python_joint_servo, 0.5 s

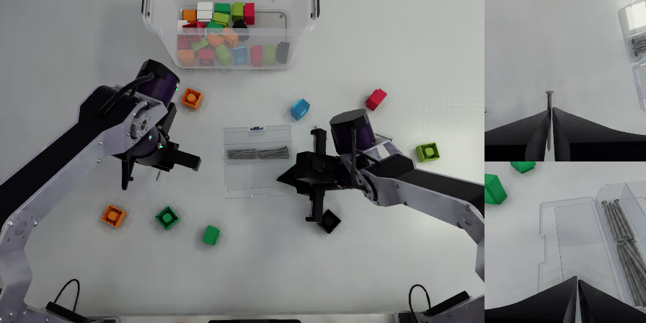R joints 24 105 39 3 -36 -51, 267 -63 14, 10 68 -72, 99 -12 2, 0. L joints -23 105 70 -54 0 -4, 294 161 63, 0 -1 -100, -33 -94 1, 2. Camera 119 6 751, 24 1 -97, -3 -100 -2
right.servo_j([0.413, 1.838, 0.686, 0.060, -0.630, -0.895])
right.gripper.move(0.000)
left.servo_j([-0.405, 1.830, 1.215, -0.946, 0.000, -0.078])
left.gripper.move(0.002)

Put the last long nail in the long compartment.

right.servo_j([0.413, 1.847, 0.679, 0.051, -0.622, -0.890])
left.servo_j([-0.667, 2.133, 1.634, -1.069, -0.003, 0.598])
left.gripper.move(0.000)
